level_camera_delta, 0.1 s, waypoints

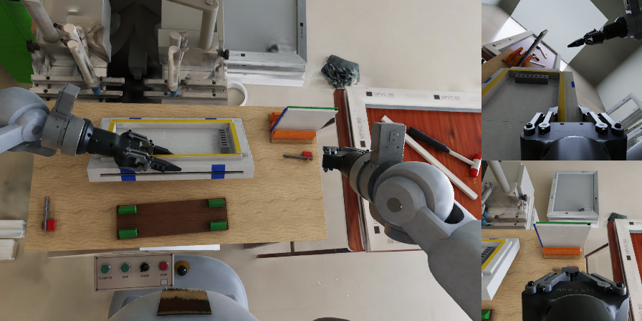R 291 693 234, -3 86 51, 100 1 5, 0. L -16 734 200, 95 26 -17, 5 -65 -75, 34. Camera 1068, 15 95 27, 99 -16 0

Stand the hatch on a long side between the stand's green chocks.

R500500500500499499500 L503487498493501499466
